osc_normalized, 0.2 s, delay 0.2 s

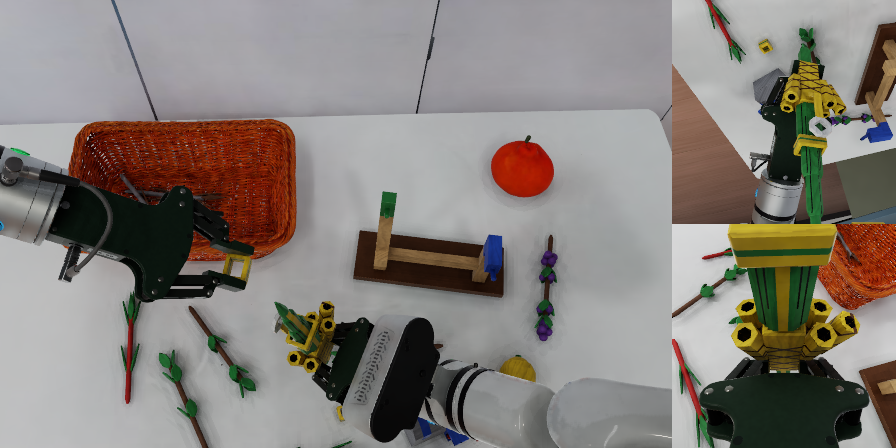R 332 6 99, 43 63 -65, 89 -42 19, 24. L 334 74 310, -7 -82 -56, 97 -19 17, 22. Camera 110 -6 764, 50 -1 -87, -2 -100 0

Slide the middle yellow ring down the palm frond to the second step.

[0.000, 0.000, 0.000, 0.000, 0.000, 0.000, 1.00, -0.062, -0.057, 0.037, -0.001, -0.016, -0.122, 1.00]
